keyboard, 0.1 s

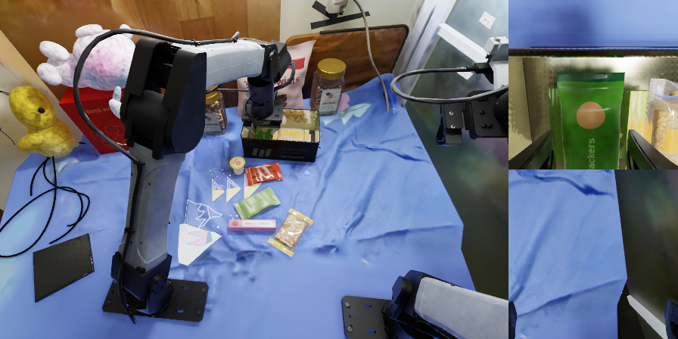R 337 304 280, 16 92 37, 98 -11 -16, 97. L 0 493 515, 2 98 19, 99 0 -13, 48. Camera 542, -4 79 61, 100 5 0

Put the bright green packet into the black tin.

L> x1
